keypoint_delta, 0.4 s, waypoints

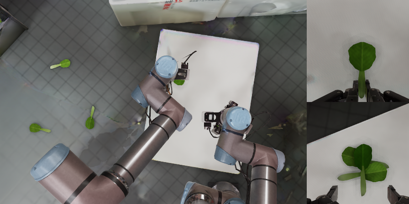R 246 1240 -15, 0 100 0, -53 0 -85, 87. L 10 1255 157, 0 100 -1, -9 -1 -100, 14. Camera 1340, -4 100 4, 100 4 0

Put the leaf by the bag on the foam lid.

R499521498481499472517499526 L506517500502501514499500485
